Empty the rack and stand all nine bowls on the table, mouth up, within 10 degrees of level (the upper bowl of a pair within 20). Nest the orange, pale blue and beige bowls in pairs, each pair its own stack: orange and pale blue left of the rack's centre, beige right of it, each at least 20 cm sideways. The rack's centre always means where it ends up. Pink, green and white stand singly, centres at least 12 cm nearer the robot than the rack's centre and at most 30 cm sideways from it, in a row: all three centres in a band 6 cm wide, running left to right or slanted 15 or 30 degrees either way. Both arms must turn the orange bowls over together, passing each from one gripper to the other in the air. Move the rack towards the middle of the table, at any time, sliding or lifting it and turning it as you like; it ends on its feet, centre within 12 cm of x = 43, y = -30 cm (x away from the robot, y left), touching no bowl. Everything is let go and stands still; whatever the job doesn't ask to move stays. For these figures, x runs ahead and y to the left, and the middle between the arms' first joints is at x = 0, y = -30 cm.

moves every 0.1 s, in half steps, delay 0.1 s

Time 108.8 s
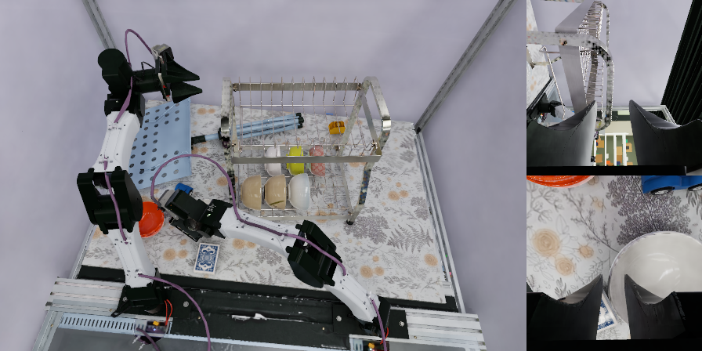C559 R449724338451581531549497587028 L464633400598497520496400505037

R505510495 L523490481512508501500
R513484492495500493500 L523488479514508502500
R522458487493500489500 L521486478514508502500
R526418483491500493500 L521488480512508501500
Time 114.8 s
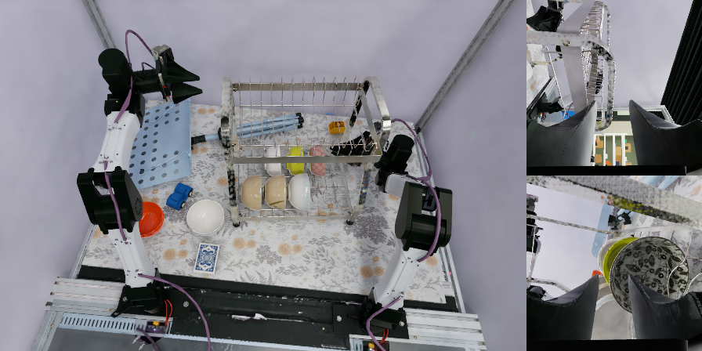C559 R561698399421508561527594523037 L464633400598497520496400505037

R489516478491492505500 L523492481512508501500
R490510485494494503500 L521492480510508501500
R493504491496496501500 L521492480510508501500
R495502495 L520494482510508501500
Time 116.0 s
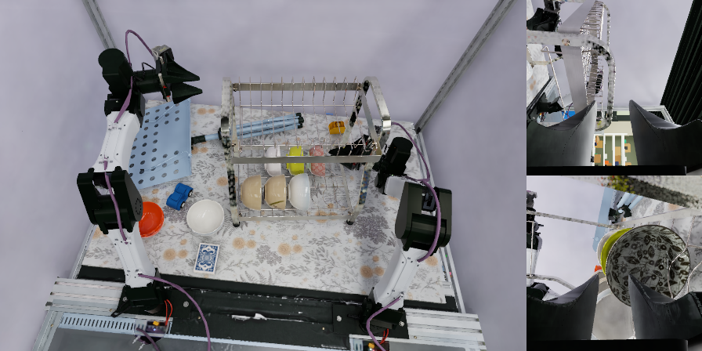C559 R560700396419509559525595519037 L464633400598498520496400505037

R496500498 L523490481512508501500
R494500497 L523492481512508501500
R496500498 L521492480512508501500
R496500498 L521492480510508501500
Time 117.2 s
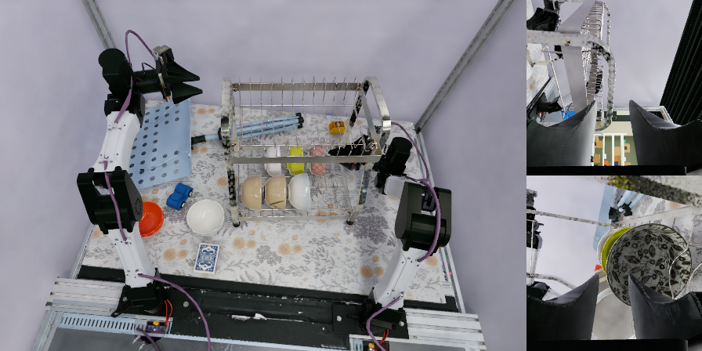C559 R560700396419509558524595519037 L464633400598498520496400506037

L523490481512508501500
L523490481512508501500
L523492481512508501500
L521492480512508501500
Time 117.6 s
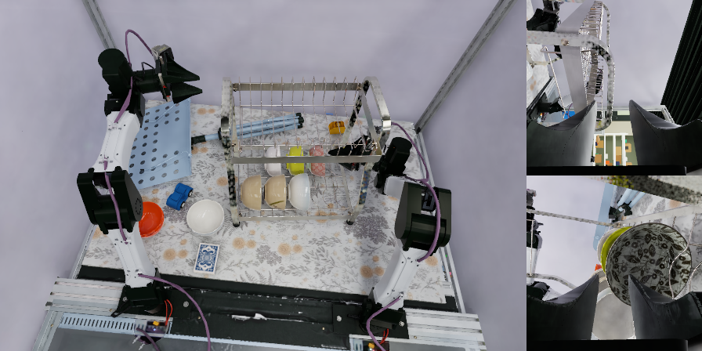C559 R560700396419509558524595519037 L464633400598497520496400505037

L521492480510508501500
L521492480510508501500
L521494480510508503500
L520494482510508503500
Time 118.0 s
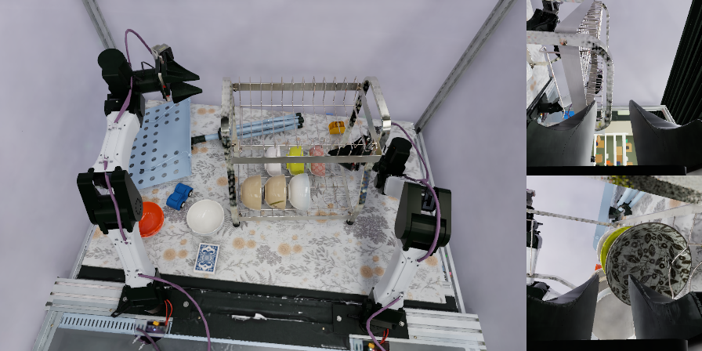C559 R560700396419509558524595519037 L464632400598497520496400504037

L521494480510508503500
L523490481512508501500
L523488479514508502500
L521488478514508502500
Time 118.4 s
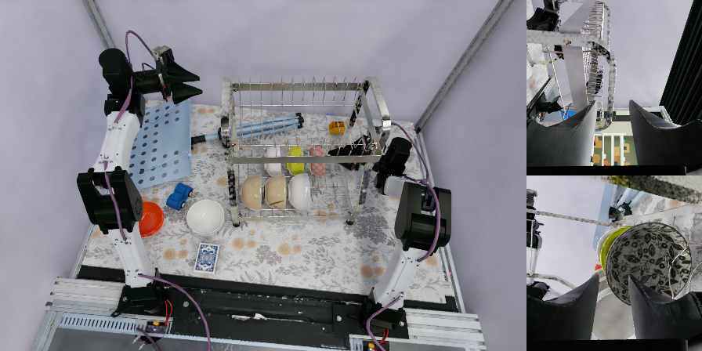C559 R560700396419509558524595519037 L464633400598498520496400506037

L521488480512508501500
L521490480512508501500
L523490481512508501500
L521490480512508501500
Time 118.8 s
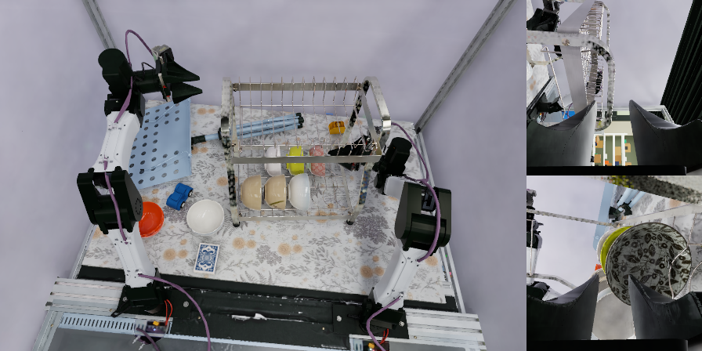C559 R560700396419509558524595519037 L464633400598497520496400505037

L521492480512508501500
L521492480512508501500
L523492481510508501500
L523494481510508503500
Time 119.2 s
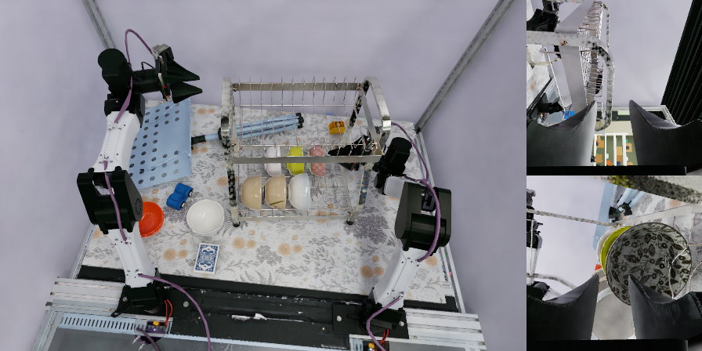C559 R560700396419509558524595519037 L464632400598497520496400504037

L520494482510508503500
L520494482510508503500
L521490480512508501500
L521488478514508502500
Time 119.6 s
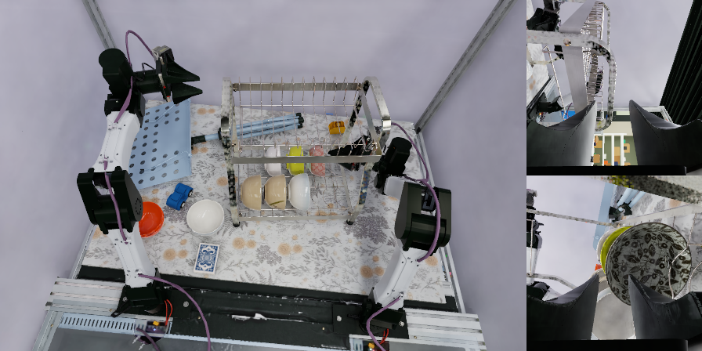C559 R560700396419509558524595519037 L464633400598498520496400506037

L521486478514508502500
L521490480512508501500
L523490481512508501500
L523490481512508501500
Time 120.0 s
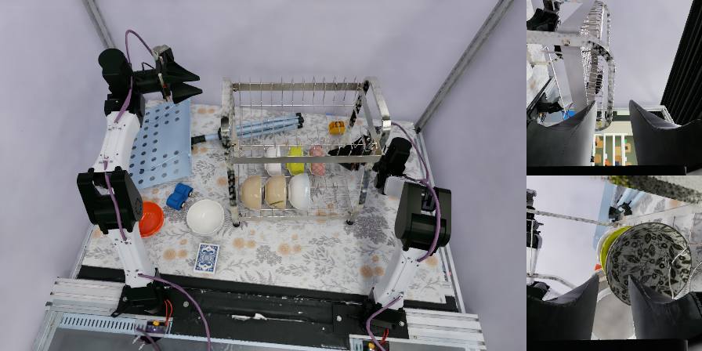C559 R560700396419509558524595519037 L464633400598497520496400505037

L521490480512508501500
L521492480512508501500
L521492480510508501500
L521492480510508501500
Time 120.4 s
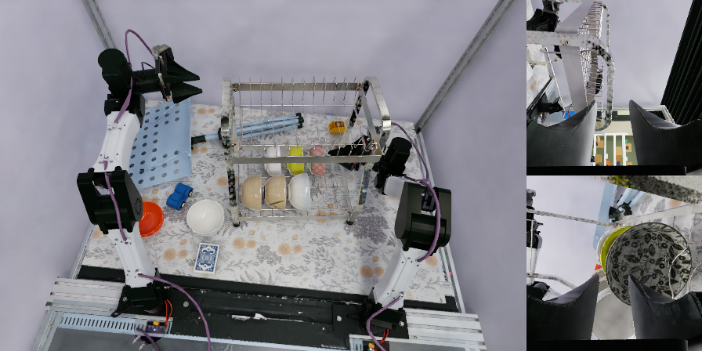C559 R560700396419509558524595519037 L464633400598497520496400505037

L521494480510508503500
L521494480510508503500
L523494481510508503500
L523490481512508501500
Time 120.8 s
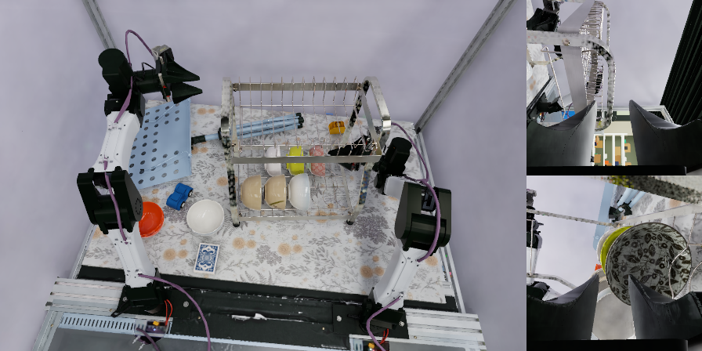C559 R560700396419509558524595519037 L464633400598498520496400506037

L521488478514508502500
L521486478514508502500
L521488480514508502500
L521490480512508501500
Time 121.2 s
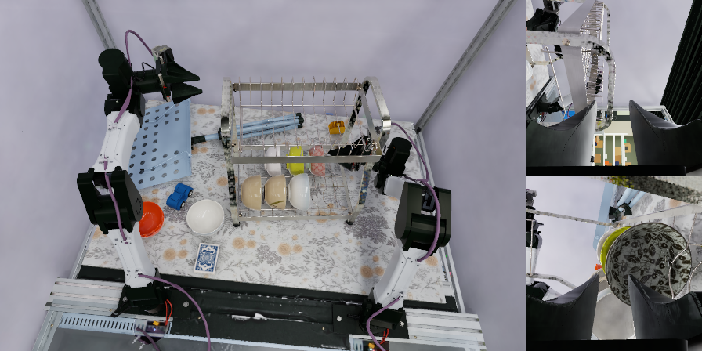C559 R560700396419509558524595519037 L464633400598498520496400505037

L521490480512508501500
L521490480512508501500
L523492481512508501500
L523492481510508501500
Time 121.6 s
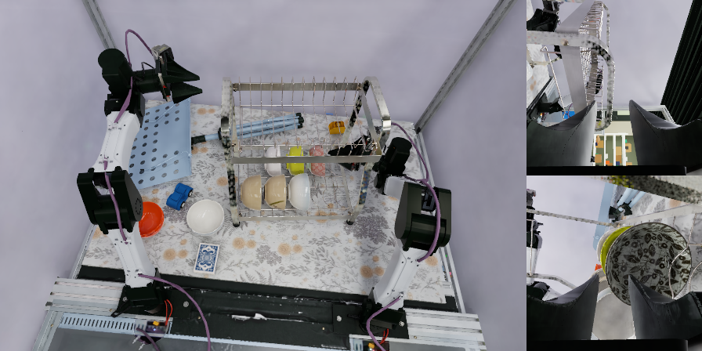C559 R560700396419509558524595519037 L464633400598497520496400505037

L521494480510508501500
L521494480510508503500
L520494482510508503500
L520494482510508503500
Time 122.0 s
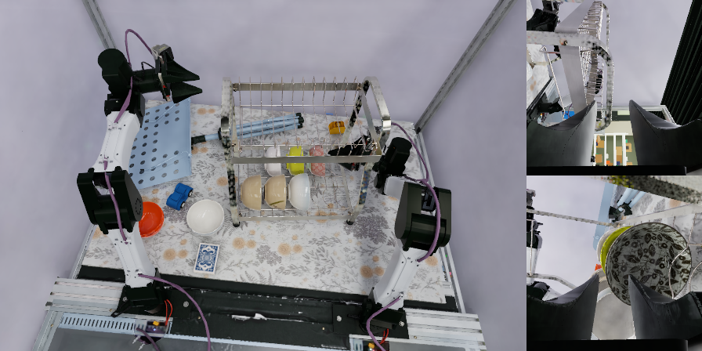C559 R560700396419509558524595519037 L464633400598497520496400505037

L521490480512508501500
L521488478514508502500
R487494508502500498500 L523486479514508502500
R476490517503500494500 L521488478514508502500
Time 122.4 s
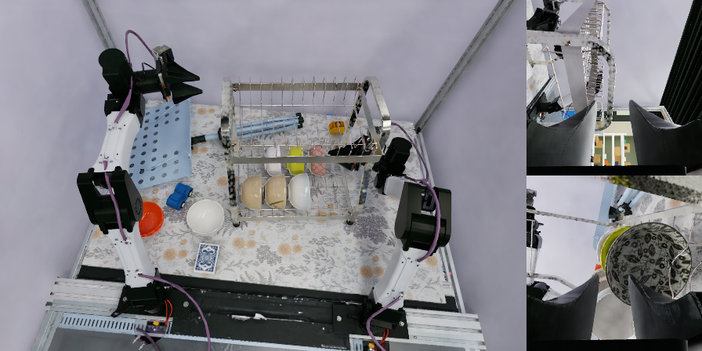C559 R560700396419509558524595519037 L464633400598498520496400506037

R467490522505500495500 L523490481512508501500
R466488526505500495500 L521490480512508501500
R472482529508502497500 L523490481512508501500
R480482532508504499500 L521492480512508501500
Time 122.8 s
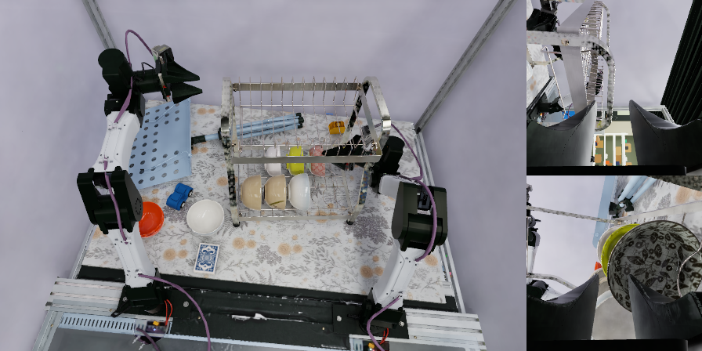C559 R554700396417510555525595519037 L464633400598497520496400505037

R491492521504504499500 L521492480510508501500
R500500512502504500500 L521492480510508501500
R507500511 L521494480510508503500
R507500511 L523494481510508503500
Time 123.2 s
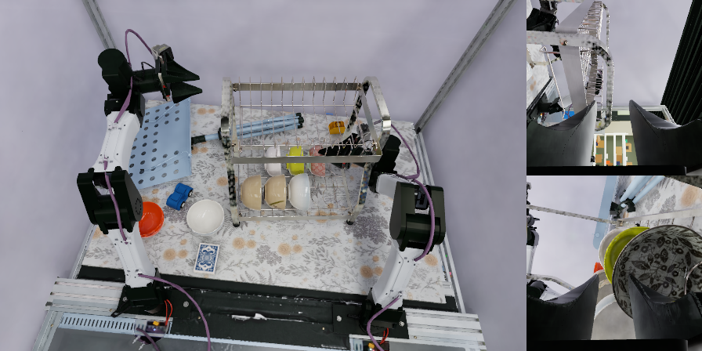C559 R552700396417510555525595521037 L464633400598497520496400505037

R507502511 L521494480510508503500
R507502511 L521490480512508501500
R507502511 L521488478514508502500
R507502511 L521486478514508502500
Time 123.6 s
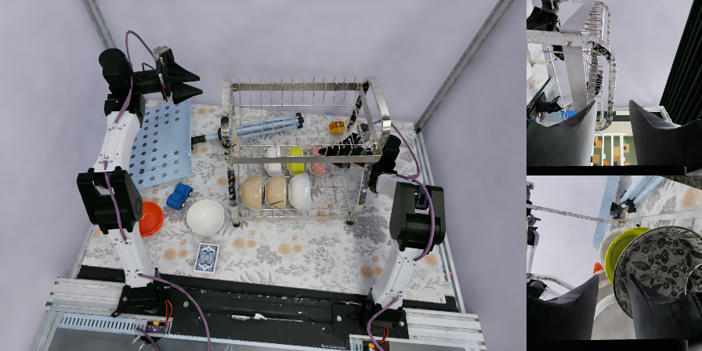C559 R552699396417509555525594522037 L464633400598498520496400506037

R505502511 L523488479514508502500
R505502511 L521490480512508501500
R505502511 L521490480512508501500
R505502511 L521490480512508501500
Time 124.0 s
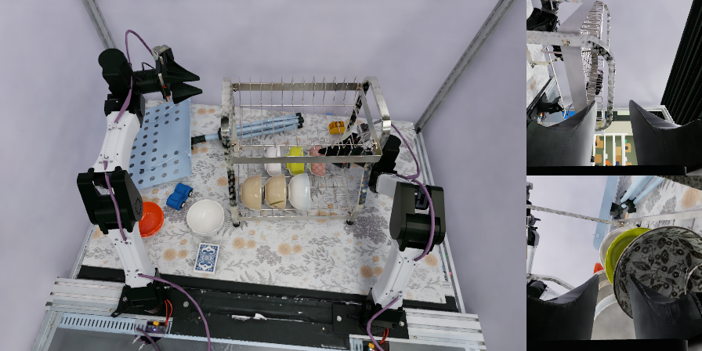C559 R552699396417509555525594521037 L464633400598497520496400505037

R505502511 L523490481512508501500
R505504509 L523492481510508501500
R503502508 L521492480510508501500
R501502506 L521492480510508501500
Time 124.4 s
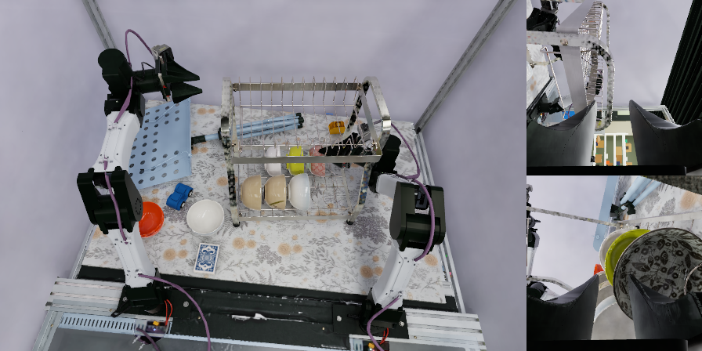C559 R552699397418509556525594521037 L464633400598497520496400505037

R501504506 L521494480510508503500
R501504504 L523494481510508503500
R501504504 L521494480510508503500
R501504504 L521490480512508501500
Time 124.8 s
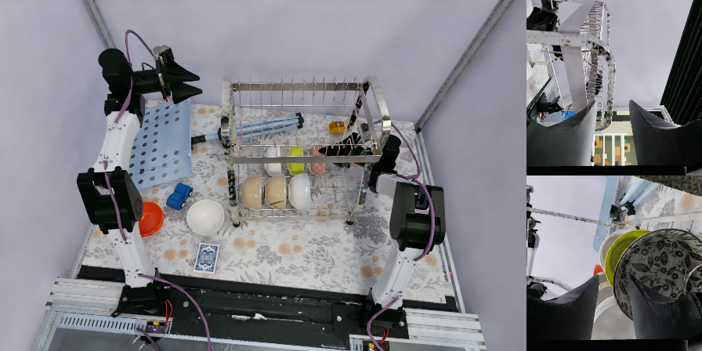C559 R552699397418509556525594521037 L464633400598498520496400506037

R501504504 L521486478514508502500
R501504504 L523486479514508502500
R500504504 L523488479514508502500
R500504504 L521490480512508501500
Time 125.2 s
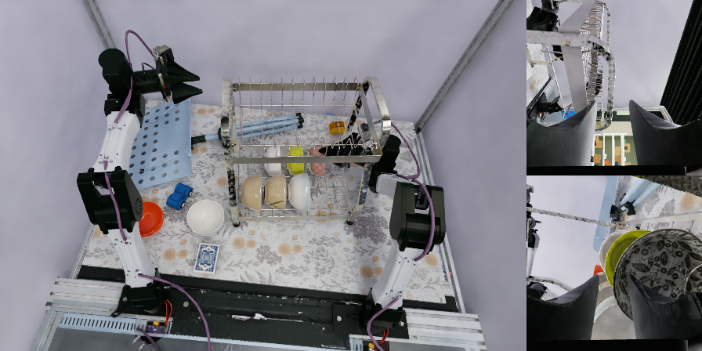C559 R552699397418509557525594521037 L464633400598498520496400506037

R500504504 L521490480512508501500
R501504504 L521490480512508501500
R501502504 L521490480512508501500
L521492480512508501500
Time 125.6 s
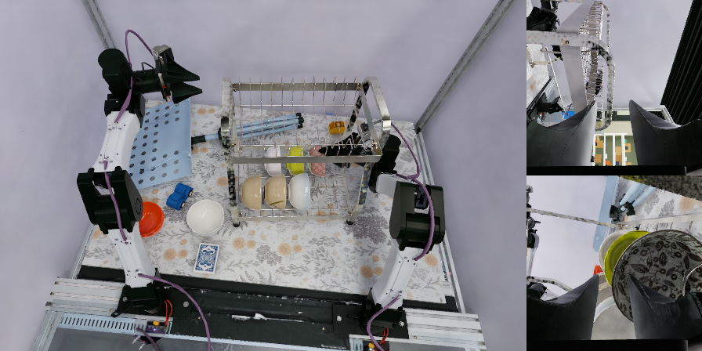C559 R552700397418509556525594521037 L464633400598497520496400505037

L521492480512508501500
L523494481510508503500
R498500498498498500463 L523494481510508503500
R498500498498498500463 L521494480510508503500
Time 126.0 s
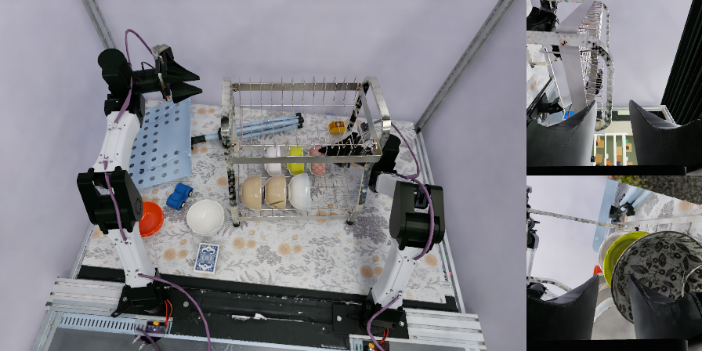C559 R552700398418509557525594521031 L464633400598497520496400505037

R498500498498500500476 L521490480512508501500
L521486478514508502500
L521486478514508502500
L521488478514508502500
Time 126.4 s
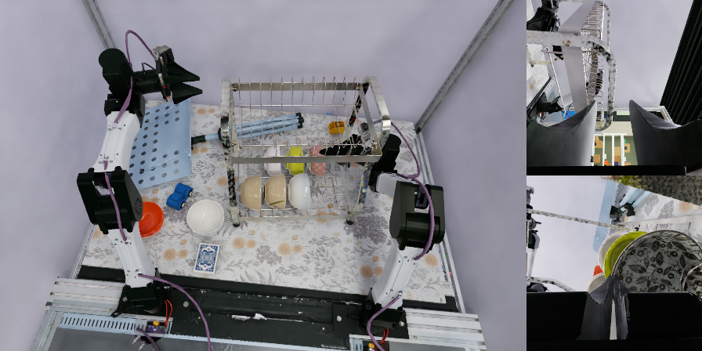C559 R552699398418509557525595521004 L464633400598498520496400506037

R506496499492502513497 L521488478512508501500
R512492500485506526497 L523488479512508501500
R515488506481510536497 L523490481512508501500
R515486508479512542498 L521490480512508501500
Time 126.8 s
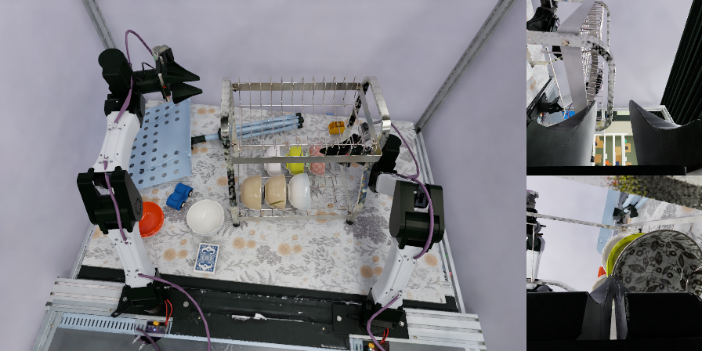C559 R553699399418507557520596518003 L464633400598497520496400505037

R516484504478510544498 L521490480512508501500
R514480500478510546498 L521490480512508501500
R512478498478508546498 L521492480510508501500
R513478496480508546498 L521492480510508501500
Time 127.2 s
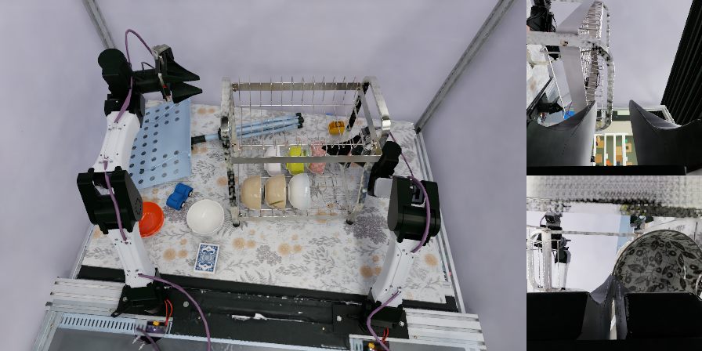C559 R555698401421498561502600506003 L464633400598497520496400505037

R514468498485506538498 L521494480510508503500
R516458500490506533498 L523494481510508503500
R513440496504500515498 L523494481510508503500
R509424495516496498498 L523490481512508501500
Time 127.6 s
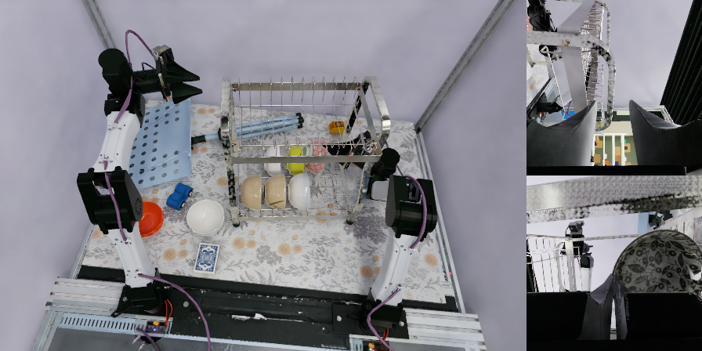C559 R555696401423491563486599497003 L464633400598498520496400506037

R511418493528494485498 L521488478514508502500
R513404492539492481498 L521486478514508502500
R513400490543494479498 L521488480514508502500
R514404488541494481498 L521488480512508501500
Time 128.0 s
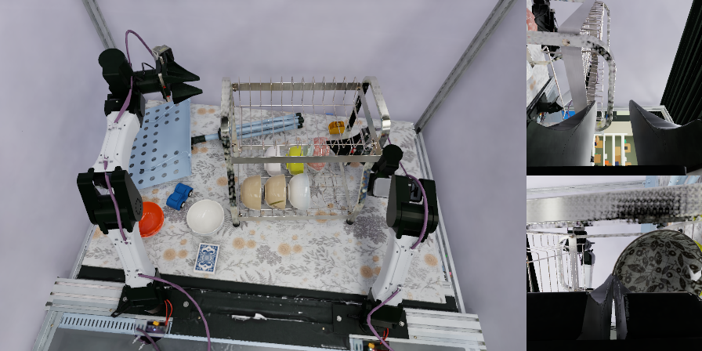C559 R556691402421489560489599502003 L464633400598498520496400506037

R506442487530498490498 L521490480512508501500
R502476486519500496498 L521490480512508501500
R500484488512500498498 L521490480512508501500
R500486488510500499498 L523492481512508501500
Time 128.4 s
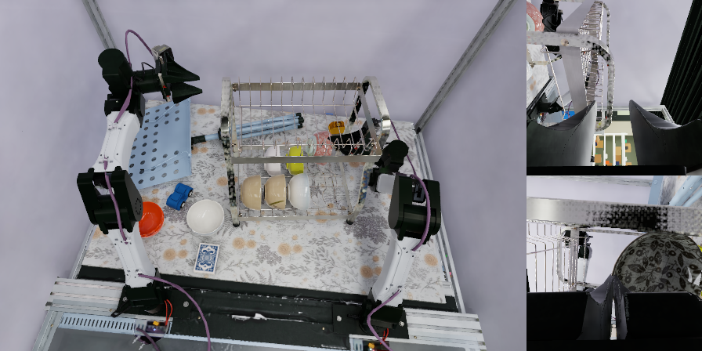C559 R557686401419487557493599513003 L464633400598497520496400505037

R501490490506500499498 L523492481512508501500
R501490490 L523494481510508503500
R501492490 L521494480510508503500
R501490492 L521494480510508503500
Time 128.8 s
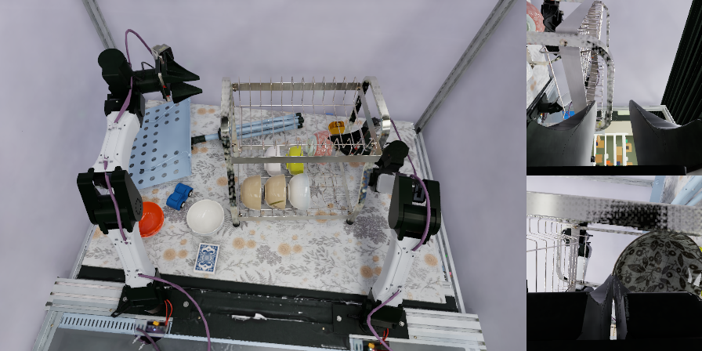C559 R557686401419486557493599514003 L464633400598497520496400505037

R501492492 L521488480512508501500
R501490492 L521486478514508502500
R501490492 L521486478514508502500
R501490492 L521488478514508502500
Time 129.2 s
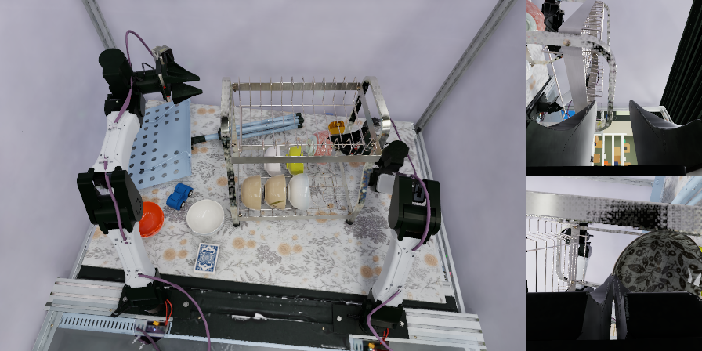C559 R557686401419486557493599514003 L464633400598498520496400506037

R501490492 L521488478512508501500
R501492492 L521488478512508501500
R501492492 L521490480512508501500
R501492492 L523490481512508501500
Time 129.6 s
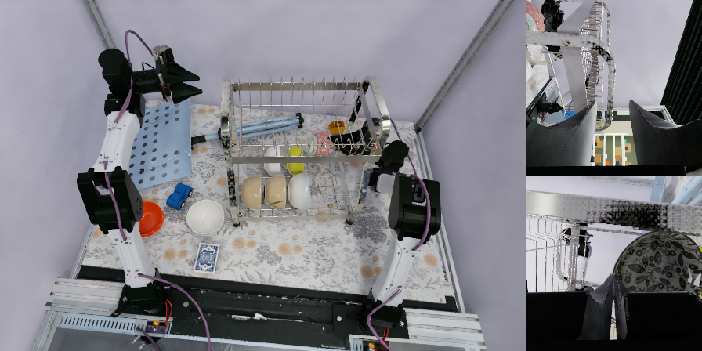C559 R557686401419486557493599515003 L464633400598497520496400505037

R501492492 L523490481512508501500
R501494492 L523492481512508501500
R501494492 L521492480510508501500
R501494492 L521492480510508501500
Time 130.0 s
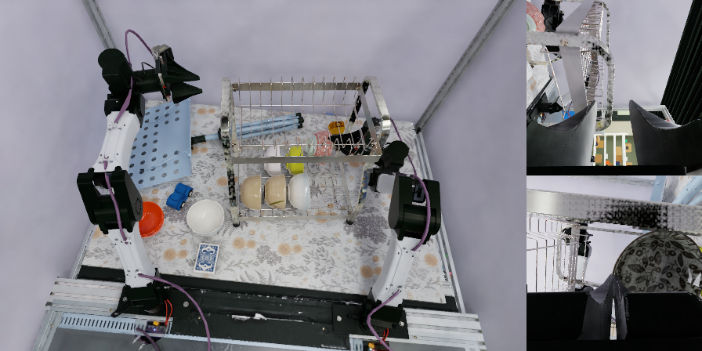C559 R557686401419486557493599515003 L464633400598497520496400505037

R501494492 L521492480510508503500
R501494492 L521494480510508503500
R501492494 L521494480510508503500
R500490496 L521490480512508501500
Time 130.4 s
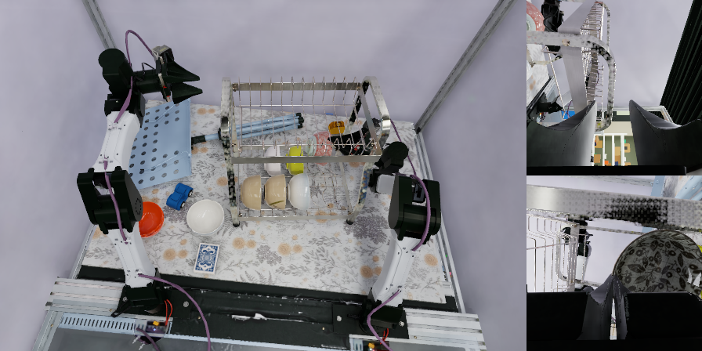C559 R557686401419486557493599515003 L464633400598498520496400506037

R502486496 L521486478514508502500
R502486498 L521486478514508502500
R502486498 L523488479514508502500
R502488498 L523488479512508501500
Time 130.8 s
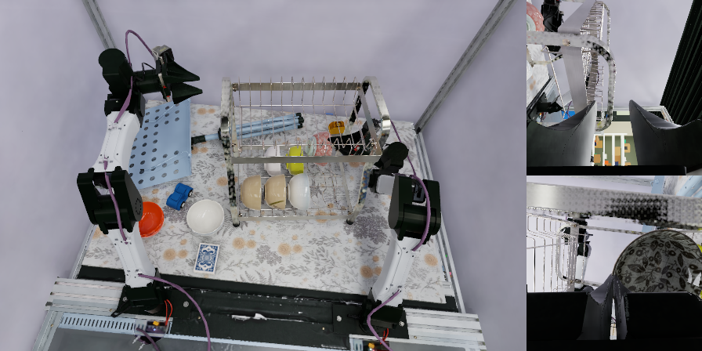C559 R557687400419486557493599515003 L464633400598498520496400506037

R502488498 L523490479512508501500
R502488498 L521490480512508501500
R502488498 L521490480512508501500
R502488498 L521490480512508501500
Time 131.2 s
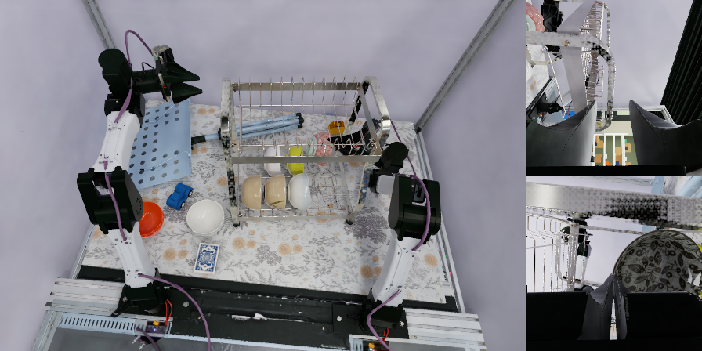C559 R557687400419486557493599515003 L464633400598497520496400505037

R502488498 L521492480512508501500
R502488498 L521492480512508501500
R502488498 L521492480510508503500
R500490498 L521494480510508503500
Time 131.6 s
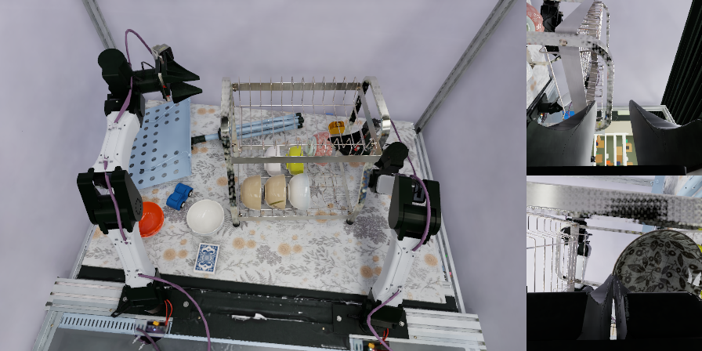C559 R557686400419486557493599515003 L464633400598497520496400504037

R500494498 L523494481510508503500
L521490480512508501500
L521486478514508502500
L521486478514508502500
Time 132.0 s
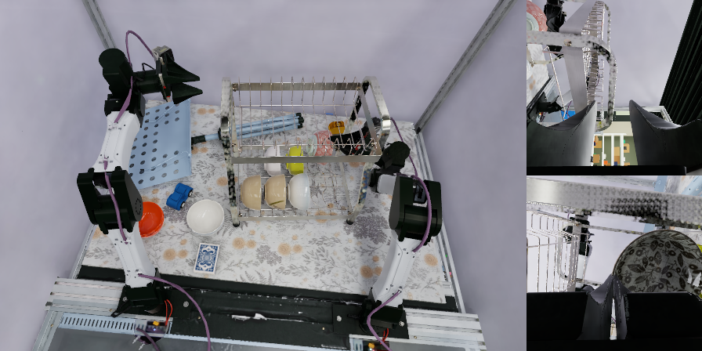C559 R557685400419485557494598517003 L464633400598498520496400506037

L523488479514508502500
L523488479512508501500
L521488478512508501500
L521490480512508501500
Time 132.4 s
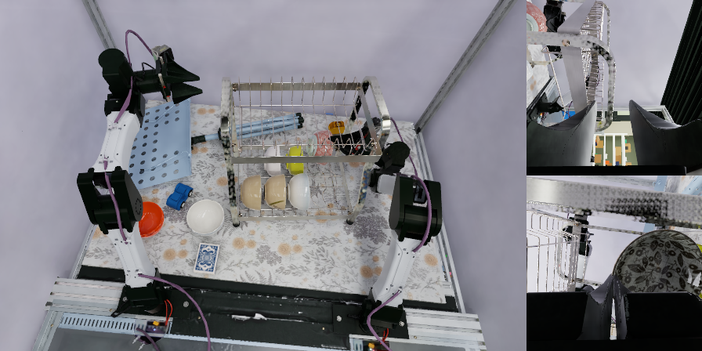C559 R557685400419485557494598517003 L464633400598498520496400505037

L521490480512508501500
L521490480512508501500
L521492480510508501500
L521492480510508501500
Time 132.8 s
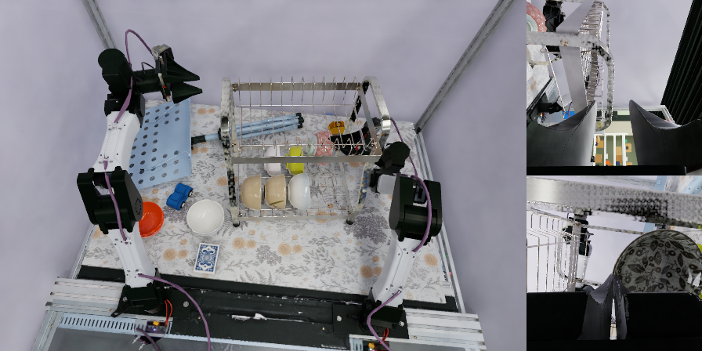C559 R557685400419485557494598516003 L464633400598497520496400505037

L523494481510508503500
L523494481510508503500
L523494481510508503500
L521490480512508501500
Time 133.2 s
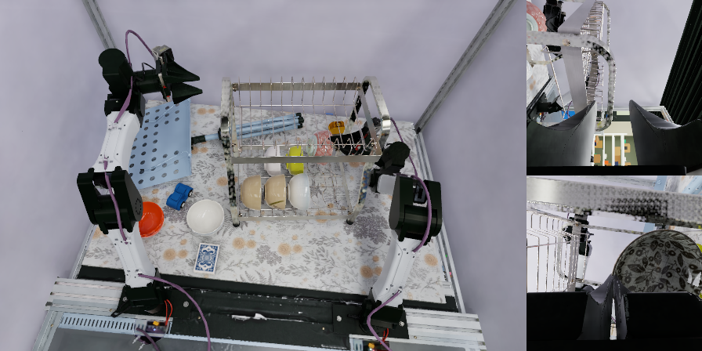C559 R557685400419485557494598516003 L464633400598498520496400506037

L521486478514508502500
L521486478516508502500
L521488478514508502500
L521488478512508501500
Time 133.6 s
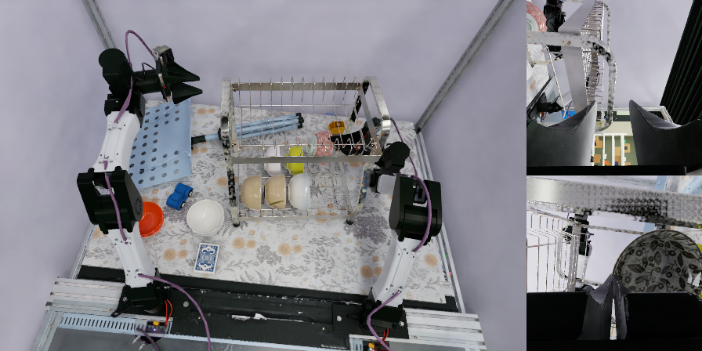C559 R557685400419485557494598516003 L464633400598498520496400506037

L521488480512508501500
L521490480512508501500
L521490480512508501500
L523490481512508501500
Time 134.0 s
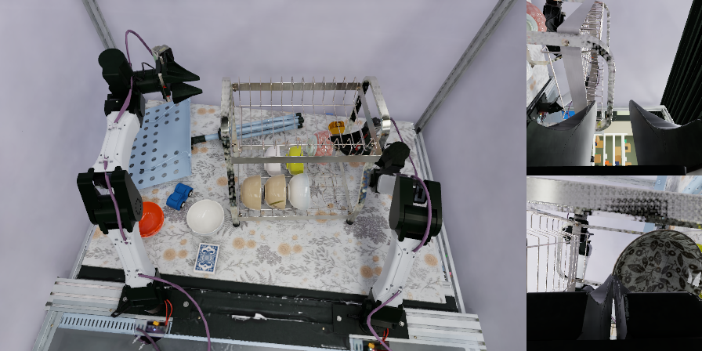C559 R557685400419485557494598516003 L464633400598497520496400505037

L523492481512508501500
L523492481510508501500
L521492480510508501500
L521492480510508503500
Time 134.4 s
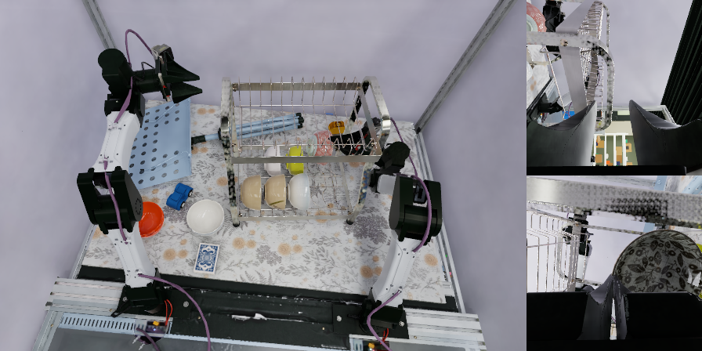C559 R557685400419485557494598516003 L464633400598497520496400505037

L521494480510508503500
L521494480510508503500
L521490480512508501500
L521486478514508502500
